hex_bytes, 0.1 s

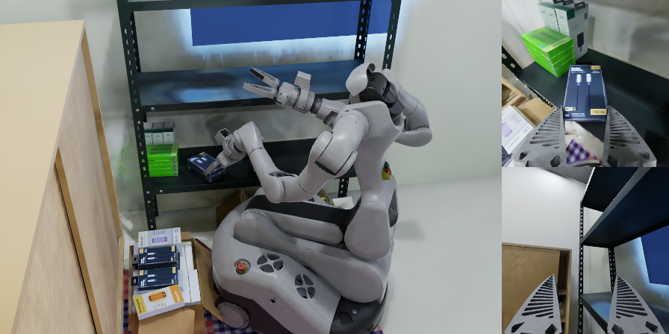R -5 796 1719, -93 -34 17, 18 0 98, 118. L -148 1252 1819, -44 77 47, 73 0 68, 88. Camera 1710, 0 56 83, 100 0 0

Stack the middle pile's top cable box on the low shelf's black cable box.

80080080080080080001380D8378177F58018057B0
